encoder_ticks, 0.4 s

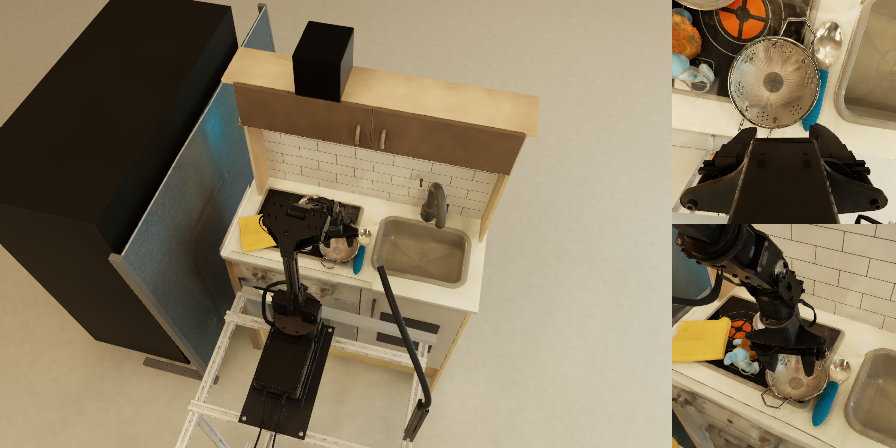R joints -3 -2 51 -7 30 -11, 229 -28 103, 15 -9 -99, 23 -96 12, 41. Camera -421 -196 1156, 55 15 -82, 26 -97 0
2018,2021,2626,1968,2391,1924,41

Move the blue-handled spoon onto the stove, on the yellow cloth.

1836,2062,2654,2150,2313,1617,40
